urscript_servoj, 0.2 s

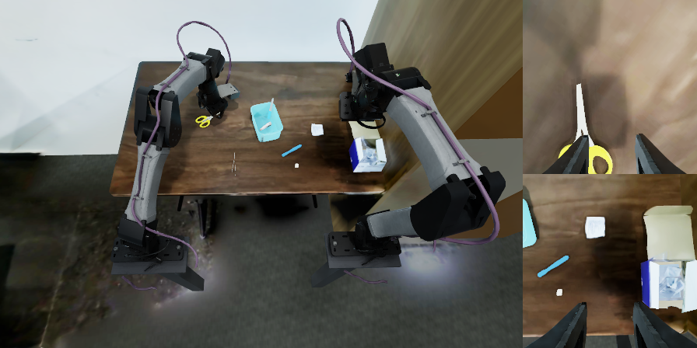R joints 13 75 76 -64 7 13, 305 -261 254, 47 -1 -88, -3 -100 0, 30. L joints -19 145 128 -67 2 34, 486 137 44, 9 -7 -99, -80 -60 -3, 30. Camera -197 1 867, 46 -2 -89, -3 -100 1
servoj([0.2256, 1.3153, 1.3282, -1.1096, 0.1162, 0.2252]) # right
rq_move(168) # right
servoj([-0.3318, 2.5384, 2.2400, -1.1639, 0.0349, 0.5974]) # left
rq_move(171) # left

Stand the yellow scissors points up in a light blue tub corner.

rq_move(165) # right
servoj([-0.3290, 2.6352, 2.3794, -1.1573, -0.0128, 0.6179]) # left
rq_move(169) # left
